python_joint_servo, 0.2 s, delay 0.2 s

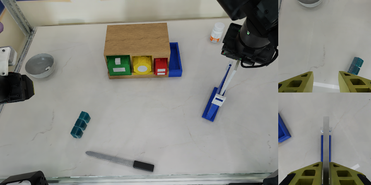R joints 28 85 90 -78 25 55, 301 -227 245, 42 -24 -87, -50 -87 0, 6. L joints 10 57 61 -63 0 2, 238 342 211, 50 8 -86, 15 -99 -1, 29. Camera -41 14 619, 54 4 -84, -1 -100 -5
right.servo_j([0.493, 1.486, 1.565, -1.363, 0.435, 0.956])
right.gripper.move(0.006)
left.servo_j([0.168, 1.001, 1.064, -1.106, 0.007, 0.028])
left.gripper.move(0.029)

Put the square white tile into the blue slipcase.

right.servo_j([0.493, 1.470, 1.507, -1.320, 0.437, 0.957])
right.gripper.move(0.000)
left.gripper.move(0.030)
